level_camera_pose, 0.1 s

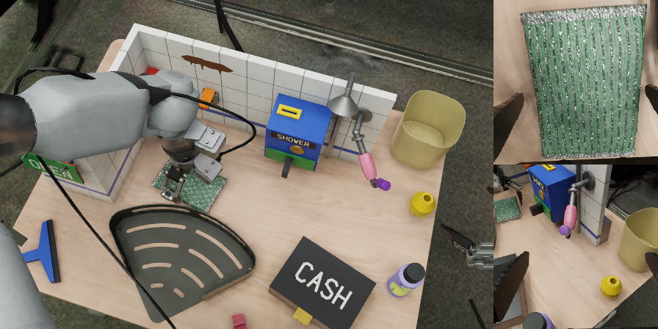R 329 742 280, -51 50 70, 81 0 59, 100. L -116 992 429, 0 100 -1, -49 -1 -87, 100. Camera 994, 0 90 43, 100 0 0
R582685320449550570581500559100 L471748357500600499451499413100

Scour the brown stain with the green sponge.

L471749357500600499451499413100
